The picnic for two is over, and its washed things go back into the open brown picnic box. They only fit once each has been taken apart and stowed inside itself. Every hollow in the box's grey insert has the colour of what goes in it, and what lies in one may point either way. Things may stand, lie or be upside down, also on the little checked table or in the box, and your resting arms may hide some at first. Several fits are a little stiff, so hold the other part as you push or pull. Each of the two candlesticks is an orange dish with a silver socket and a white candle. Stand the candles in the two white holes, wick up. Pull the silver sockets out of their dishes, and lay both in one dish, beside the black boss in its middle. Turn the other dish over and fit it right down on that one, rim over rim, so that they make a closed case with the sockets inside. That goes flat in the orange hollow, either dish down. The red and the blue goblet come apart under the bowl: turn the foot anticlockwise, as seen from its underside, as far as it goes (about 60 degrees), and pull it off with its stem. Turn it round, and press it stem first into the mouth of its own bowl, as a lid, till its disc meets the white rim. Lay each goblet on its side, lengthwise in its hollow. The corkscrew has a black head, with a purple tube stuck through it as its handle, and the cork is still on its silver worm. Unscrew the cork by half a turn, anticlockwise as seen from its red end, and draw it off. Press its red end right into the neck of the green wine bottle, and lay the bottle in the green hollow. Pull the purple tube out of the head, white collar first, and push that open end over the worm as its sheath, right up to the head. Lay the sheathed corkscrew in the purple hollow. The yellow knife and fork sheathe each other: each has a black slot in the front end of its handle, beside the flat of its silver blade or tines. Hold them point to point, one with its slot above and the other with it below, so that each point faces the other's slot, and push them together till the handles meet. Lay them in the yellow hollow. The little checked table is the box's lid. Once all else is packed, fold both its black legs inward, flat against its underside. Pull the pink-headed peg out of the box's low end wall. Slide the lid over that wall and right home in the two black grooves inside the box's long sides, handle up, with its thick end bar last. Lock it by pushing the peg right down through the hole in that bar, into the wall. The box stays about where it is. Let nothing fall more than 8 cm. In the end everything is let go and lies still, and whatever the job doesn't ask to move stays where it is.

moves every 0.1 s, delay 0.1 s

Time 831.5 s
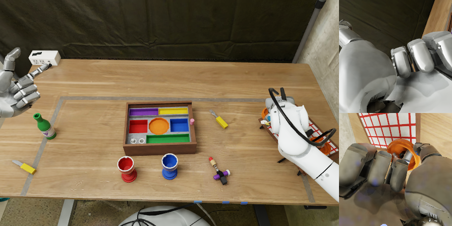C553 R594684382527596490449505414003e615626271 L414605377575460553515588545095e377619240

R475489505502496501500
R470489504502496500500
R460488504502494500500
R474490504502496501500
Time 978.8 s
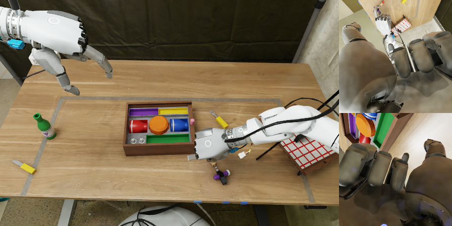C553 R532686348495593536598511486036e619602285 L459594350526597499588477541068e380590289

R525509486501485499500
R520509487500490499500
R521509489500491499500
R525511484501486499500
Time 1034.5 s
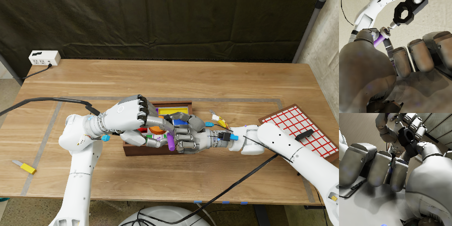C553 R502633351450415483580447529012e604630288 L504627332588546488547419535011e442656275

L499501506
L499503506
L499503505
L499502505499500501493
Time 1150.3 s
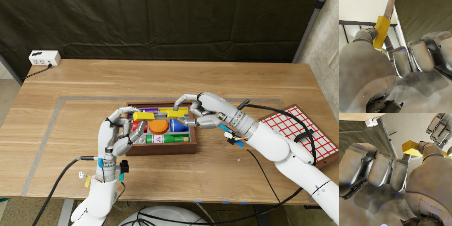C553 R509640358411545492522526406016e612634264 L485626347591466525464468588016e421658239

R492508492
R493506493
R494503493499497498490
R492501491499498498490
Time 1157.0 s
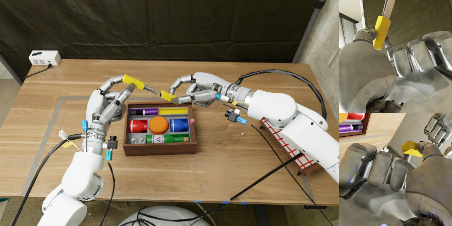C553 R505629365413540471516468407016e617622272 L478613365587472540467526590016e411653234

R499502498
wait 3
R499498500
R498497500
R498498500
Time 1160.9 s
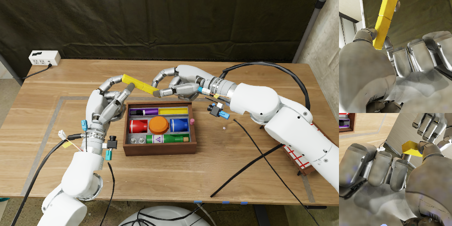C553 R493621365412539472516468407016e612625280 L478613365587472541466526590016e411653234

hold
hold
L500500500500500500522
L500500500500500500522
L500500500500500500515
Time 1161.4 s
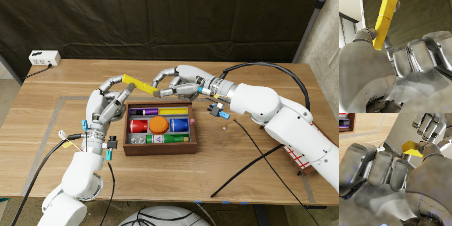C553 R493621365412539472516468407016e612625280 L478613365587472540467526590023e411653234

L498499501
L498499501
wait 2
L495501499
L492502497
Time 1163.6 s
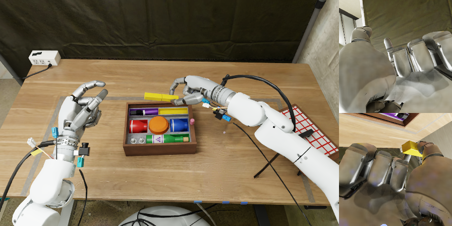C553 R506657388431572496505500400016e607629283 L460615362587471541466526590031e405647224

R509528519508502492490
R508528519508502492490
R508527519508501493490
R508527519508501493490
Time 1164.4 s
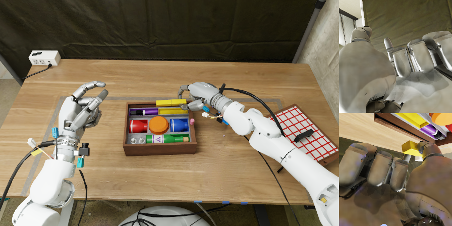C553 R514680402449584516504520402016e600634288 L460615362587472541466526590031e405647224

R502512510505500497490
R504515511504501497490
R502511508503501497490
R500505505
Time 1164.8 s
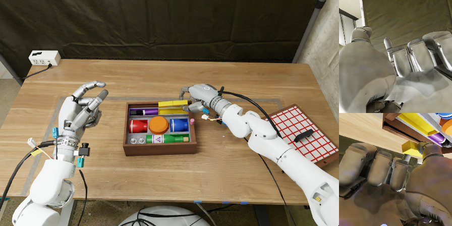C553 R516686406453586521504525403016e598635289 L460615362587472541466526590031e405647224

R500504504502500499490
R501505504
R500506503
R499505503501500500490
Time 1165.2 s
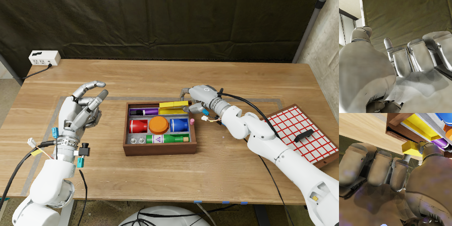C553 R516689407454586522504527404016e597636290 L460615362587472541466526590031e405647224

R499503503
R498503502
R498504501
R498502501
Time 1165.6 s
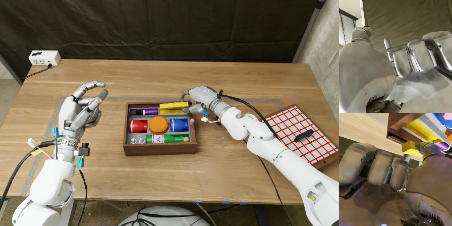C553 R516691408455586523504528404016e596636290 L460615362587472541466526590031e405647224

hold
R498498501
R498497501
R498497500
R499498500
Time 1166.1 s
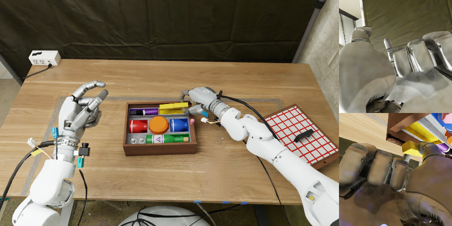C553 R516692408455586523504528404016e595636291 L460615362587472541466526590031e405647224

hold
hold
hold
R500503501
R500506501501501500490
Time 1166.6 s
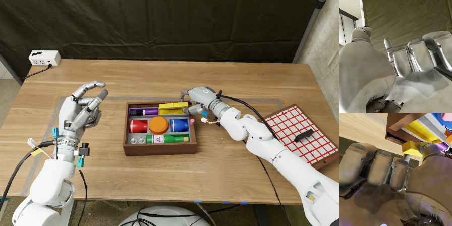C553 R516691408454586523504528404016e595636291 L460615362587472541466526590031e405647224

R500507501
R499508499
R500510499
R499508498
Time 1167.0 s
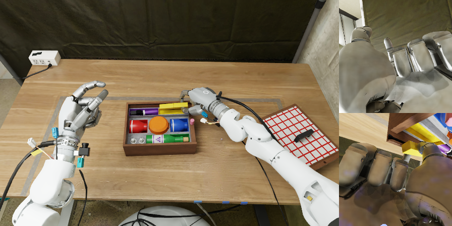C553 R516693409455586525503529404016e594637291 L460615362587472541466526590031e405647224

R500507498
R500504499
R500503499
R499502499
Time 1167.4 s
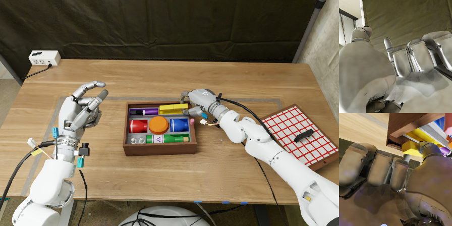C553 R516695409455586524503529404016e593637291 L460615362587472541466526590031e405647224

R499501499
R499501499
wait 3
R499502499
R498502499
R499501499
R500501500
R501500501500501500514
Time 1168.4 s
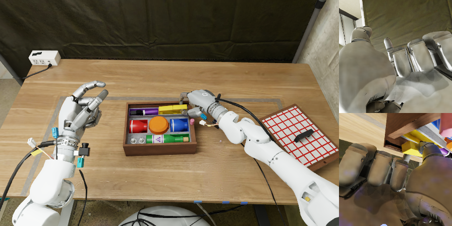C553 R515695408454586524504529404016e593638291 L460615362587472541466526590031e405647224

R501500501500501500507
hold
hold
hold
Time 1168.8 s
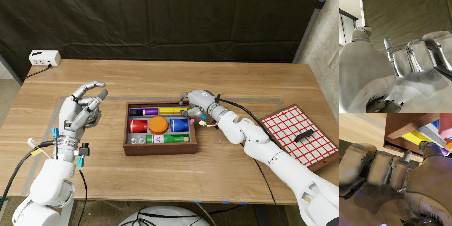C553 R515695408455586524503529404019e593638291 L460615362587472541466526590031e405647224

hold
R501500501500500500508
R500500500500500500508
hold
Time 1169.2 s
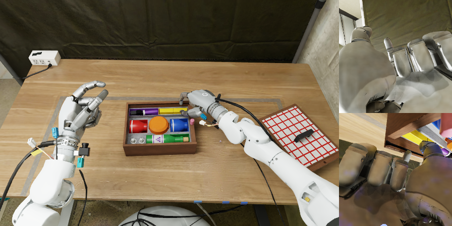C553 R516695408455586524503529404023e593638291 L460615362587472541466526590031e405647224

hold
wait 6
R500495500
R501491500
R502485500
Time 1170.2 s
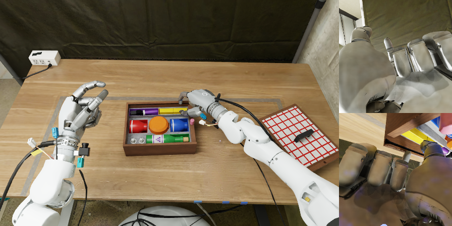C553 R515694408454586524503529404025e594638291 L460615362587472541466526590031e405647224

R504482500
R511485497499503500509
R518490495499505500509
R528497490498507500513
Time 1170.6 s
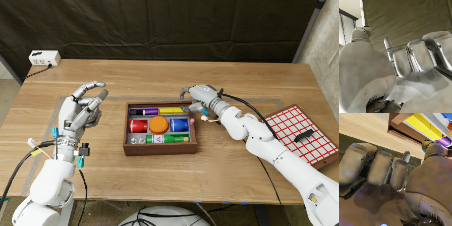C553 R518688408455586525500528404030e597636288 L460615362587472541466526590031e405647224

R534500487497509500509
R532502487497509500505
R531503486497509500509
R533501486497509500509
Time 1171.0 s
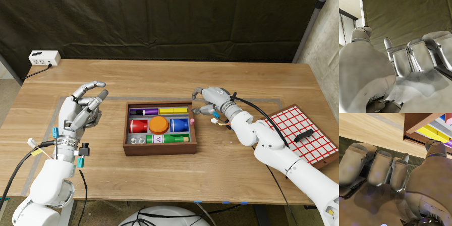C553 R529686405458586528488525404042e604635281 L460615362587472541466526590031e405647224

R537501486497510500505
R524501490498506500500
R523502489498506500509
R529500488497508500509
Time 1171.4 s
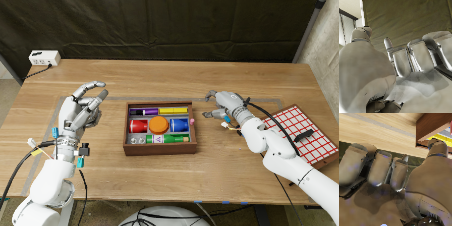C553 R540686401460587530478522405048e609633274 L460615362587472541466526590031e405647224

R538500487497510499505
R524500491498506500500
R523501490498506500508
R529500489497509500508
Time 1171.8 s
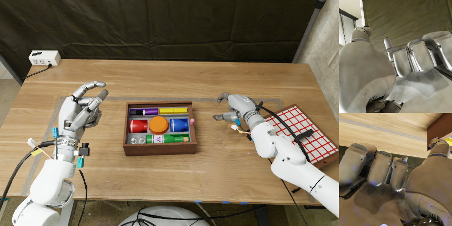C553 R552686397463588531467519408058e614629268 L460615362587472541466526590031e405647224

R537499487497511500505
R523500490498506500500
R523501490498506499509
R529500489498508500509
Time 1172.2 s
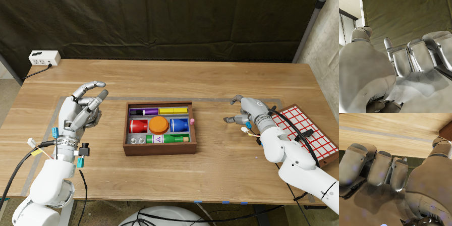C553 R563685393467588533456516412065e618625263 L460615362587472541466526590031e405647224

R536499488497510500505
R524501490498506499500e503498487
R523500490498506499508e502500486
R528501488497509501508
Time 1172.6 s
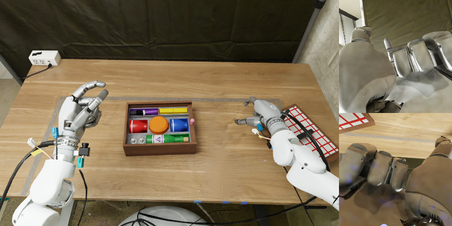C553 R574684390471589534446514417073e620621259 L460615362587472541466526590031e405647224

R535501487497510501505
R523500491498506500500
R524501490498506499506e500503487
R529500489497508500506e499505483
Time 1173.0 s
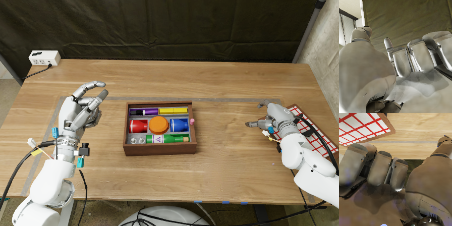C553 R585684387474590534437511423080e622619254 L460615362587472541466526590031e405647224

R536500487497511501500
R522501490498507501500
R521500491498507500500
R528500489497509501500
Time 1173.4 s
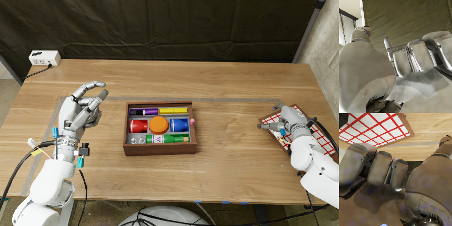C553 R596683383477591534428508431084e622620249 L460615362587472541466526590031e405647224

R535498488497510501500e497507485
R522499492498506500500e496509488
R522501491499507501500
R528499490498509501500
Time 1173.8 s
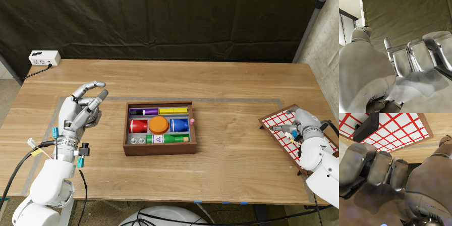C553 R607683379481592534421506439084e621621245 L460615362587472541466526590031e405647224

R536499488497511501500
R523499493498506500500
R520500493498505500500
R521500492498506500500
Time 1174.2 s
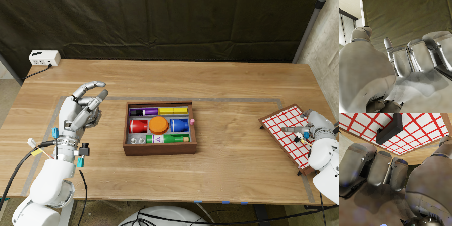C553 R618682376484593533415504448084e621622243 L460615362587472541466526590031e405647224

R522499493498507500500
R517500494499505501500
R514500496499504501500
R511500497499503500500
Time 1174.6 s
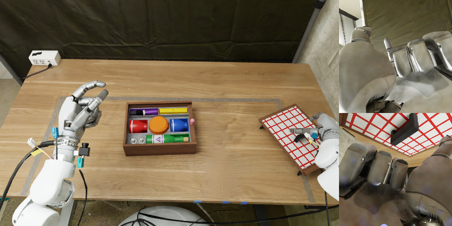C553 R625682374486594532411502454084e621621243 L460615362587472541466526590031e405647224

R508501497499502500500
R507499498500502500500
R508500497500503500500
R508501497
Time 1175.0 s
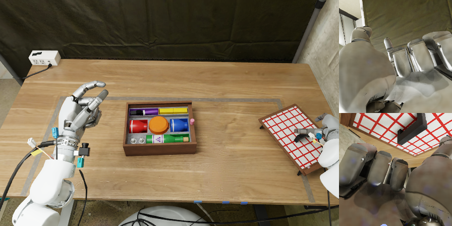C553 R628682373487594532410502457084e621621242 L460615362587472541466526590031e405647224

R507500498499502501500
R506500498
R503500499
hold
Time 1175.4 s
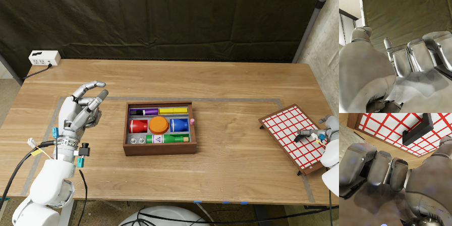C553 R631682372487594532408501460084e621621242 L460615362587472541466526590031e405647224

hold
hold
R500510499
R499518498
R499521497
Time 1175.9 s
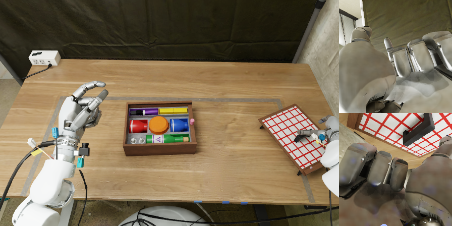C553 R631684371487594532409501460084e621622242 L460615362587472541466526590031e405647224

R499512499
R500509500
R500508501
R499510500
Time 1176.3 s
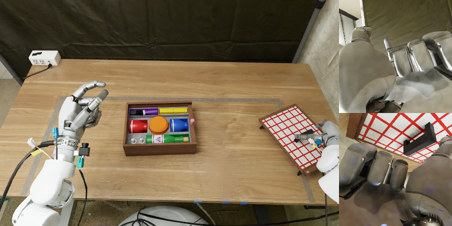C553 R631689371487594531409501460084e620624242 L460615362587472541466526590031e405647224

R499508501
R499506502
R500506501
R500507501
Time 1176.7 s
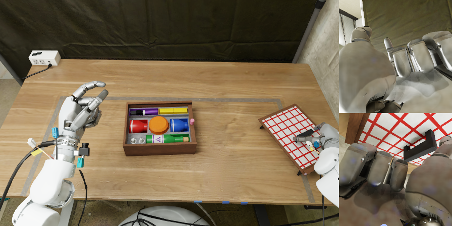C553 R631692371487594531409501460084e619625242 L460615362587472541466526590031e405647224

R500506501
R499503501
hold
R499499501500501500460
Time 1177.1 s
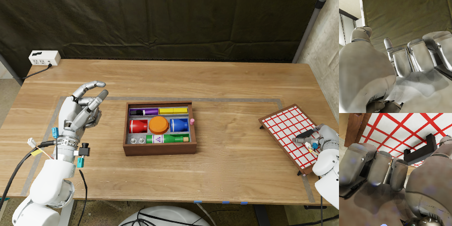C553 R631694370487594531408501460084e619626242 L460615362587472541466526590031e405647224

R499500501500501500460
R499499502500500500460
R500499501500500500460
R500500501500500500460
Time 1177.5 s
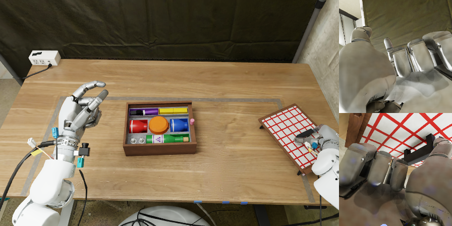C553 R631694371487594531408501460067e619626242 L460615362587472541466526590031e405647224

hold
hold
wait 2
R500495500 L506503502502502501500
R500490500 L512507504503504501500
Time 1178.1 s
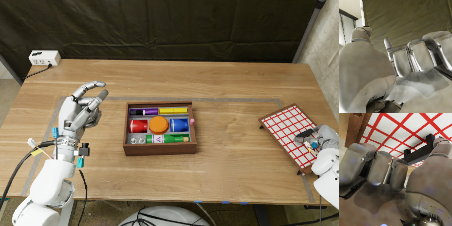C553 R631694371487594531408501460067e619626243 L460615362587472540467526591031e405648224

R500483500 L522512508505507502484
R500478500 L530515510507509503484
R500481500 L526513509506507502493
R498484501501499500490 L526513510505507501492
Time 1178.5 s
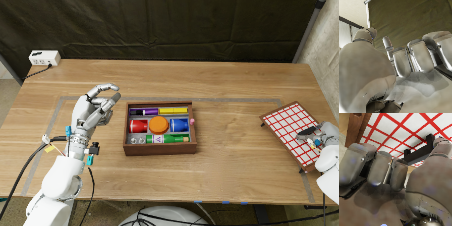C553 R630688371487594531408500460067e620624242 L469620364592473529475518595017e407650231

R496486500501499501490 L529513510507509502491
R495486500501499501490 L531515511507509503500
R488484500503497503490 L531515512507509503496
R480482500504495506490 L533515512507509502500
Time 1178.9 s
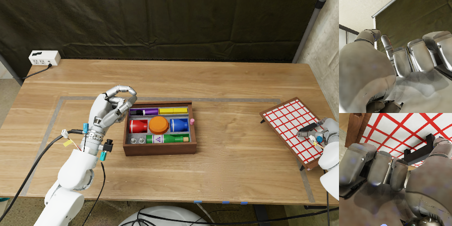C553 R628683371485594532409499459067e620623241 L480626367595474516486509599002e411654241

R481486499504495506490 L527511511506507501500
R479485498504495506490 L518506508504505501500
R474482498504494507490 L512503506503503501500
R469478499505493508490 L511504505503503501500
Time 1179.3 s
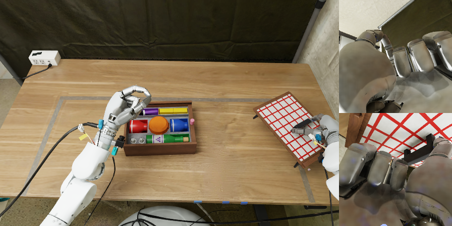C553 R620677371474590535413494452067e620623236 L489631370597476506495502600000e416656251

R470477499506493508490 L508502503
R470478499506493509490 L504500502
R471478498506493509490 L501498500
R483486499503496505490 L501498500
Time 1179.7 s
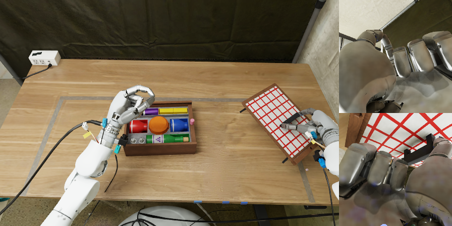C553 R607669371460583538419488442067e619624231 L491632371597476503497500600000e418657254

R483486499503497505490 L501498500
R476482499505495507490
R468476500506493509490
R482485500504496505490
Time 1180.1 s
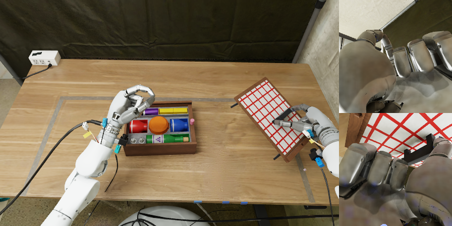C553 R598662371450577539425484436067e617626228 L491632371597476503497499600000e418657254

R482484500504496505490
R476480500505494507490
R469475500506493509490
R482483501504496505490
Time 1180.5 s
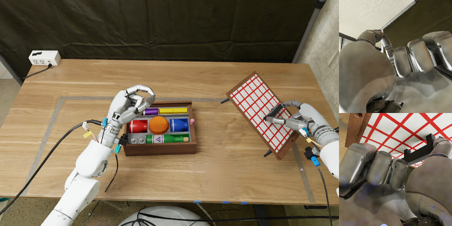C553 R588656370440570539432481430067e616627227 L492632371597476503497499600000e418657254

R482483501504496505490
R475480501505494507490
R469475501506493509490
R481484500504496506490
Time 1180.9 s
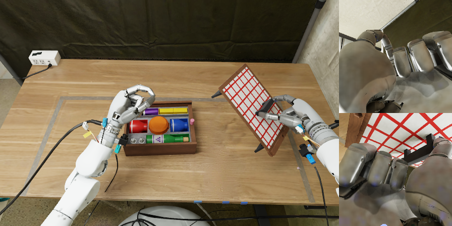C553 R579650370432562538439479424067e615629227 L492632371597476503497499600000e418657254

R481484500504496505490
R474481500505494507490
R467476500506492509490
R480484500504495506490
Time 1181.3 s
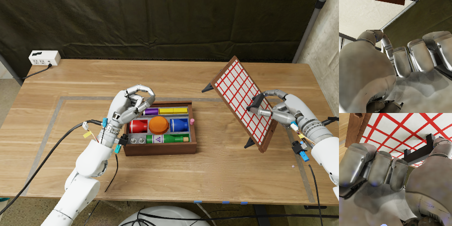C553 R570643370424554536447478418067e613632227 L492632371597476503497499600000e418657254

R481484501504496506490
R475481501505495507490
R468476500506493509490
R479483500504495506490
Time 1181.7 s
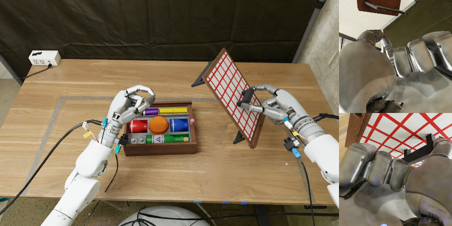C553 R561637370417544533455478413067e612634229 L492632371597476503497499600000e418657254

R480483500504495505490
R475480500505494507490
R468476500506493509490
R480485501504496506490
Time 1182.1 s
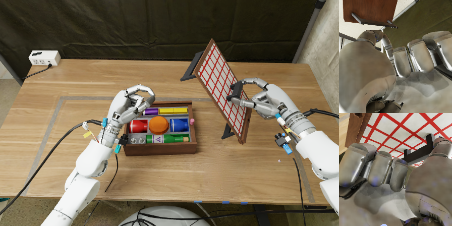C553 R551630370411535528464480409067e610637232 L492632371597476503497499600000e418657254

R481484501504496506490
R476480501505495508490
R468476500506493509490
R480484501504495506490
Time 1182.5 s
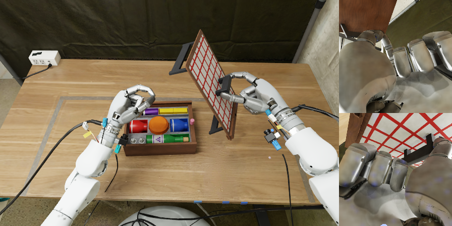C553 R542624370406525523472482406067e608640236 L492632371597476503497499600000e418657254

R481483501504495506490
R476480501505495508490
R468475499506493509490
R480483500504495506490
